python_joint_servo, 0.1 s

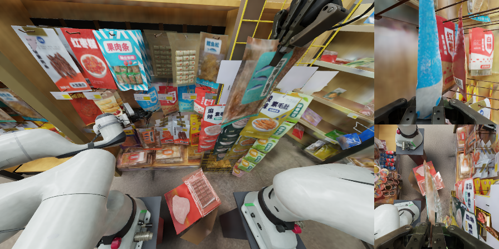R joints 4 -46 9 -110 17 67 -76, 214 -152 1162, -1 17 -99, 100 4 0, 4. L joints -82 -83 107 -137 -38 157 140, 579 269 753, 57 -82 2, -82 -57 -4, 14. Camera -61 72 1217, 72 -6 -70, -5 -100 3
right.servo_j([0.064, -0.794, 0.153, -1.926, 0.291, 1.171, -1.320])
right.gripper.move(0.004)
left.servo_j([-1.432, -1.447, 1.862, -2.393, -0.663, 2.740, 2.443])
left.gripper.move(0.014)

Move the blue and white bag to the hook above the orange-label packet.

right.gripper.move(0.000)
left.servo_j([-1.414, -1.475, 1.853, -2.396, -0.738, 2.781, 2.484])
left.gripper.move(0.040)
